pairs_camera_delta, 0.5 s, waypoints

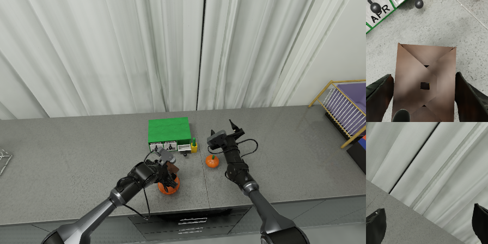R 171 22 805, -14 -72 68, 79 -50 -37, 84. L -65 209 767, 28 19 94, 78 53 -34, 57. Camera 854, 0 -66 -75

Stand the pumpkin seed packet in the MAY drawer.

R: position x=-50 y=-3 z=-60 rotation rx=+14.2 ry=-7.6 rz=-14.1 grip=+2 | L: position x=+2 y=-14 z=-11 rotation rx=+10.7 ry=+8.8 rz=+14.0 grip=-7
